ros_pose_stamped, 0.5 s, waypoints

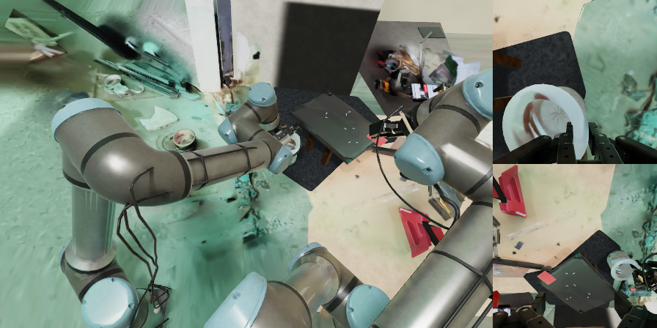R 374 -363 403, 48 0 -88, 0 100 1, 88. L 556 -106 109, 15 -21 -97, -55 79 -26, 22. Camera -117 1 966, 57 -1 -82, 2 -100 2
right_pose: {position: {x: 0.3737, y: -0.3630, z: 0.4035}, orientation: {x: 0.003, y: 0.969, z: 0.003, w: 0.246}}
right_gripper: {position: 0.0876}
left_pose: {position: {x: 0.5560, y: -0.1059, z: 0.1091}, orientation: {x: -0.296, y: 0.946, z: -0.124, w: 0.039}}
left_gripper: {position: 0.0219}

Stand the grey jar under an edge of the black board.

left_pose: {position: {x: 0.5236, y: -0.1746, z: 0.1010}, orientation: {x: -0.273, y: 0.953, z: -0.125, w: 0.036}}
left_gripper: {position: 0.0001}
